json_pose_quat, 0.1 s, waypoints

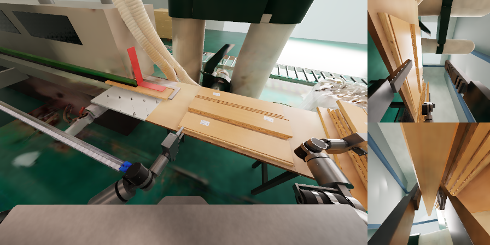R 393 -916 123, 6 -99 -12, 8 12 -99, 19. L 474 7 117, 88 -48 1, -1 0 100, 50. Base. Camera 84 2 629, 67 -1 -74, 0 -100 1
{"right": {"position": [0.393, -0.916, 0.123], "rotation": [0.049, 0.008, 0.747, -0.663], "gripper": 0.019}, "left": {"position": [0.474, 0.007, 0.117], "rotation": [0.610, 0.606, 0.359, 0.363], "gripper": 0.050}, "base": [0.000, 0.000, 0.000]}

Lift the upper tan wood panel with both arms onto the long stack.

{"right": {"position": [0.392, -0.919, 0.112], "rotation": [0.048, 0.007, 0.748, -0.662], "gripper": 0.000}, "left": {"position": [0.474, 0.006, 0.117], "rotation": [0.610, 0.606, 0.358, 0.363]}, "base": [-0.001, 0.000, -0.001]}
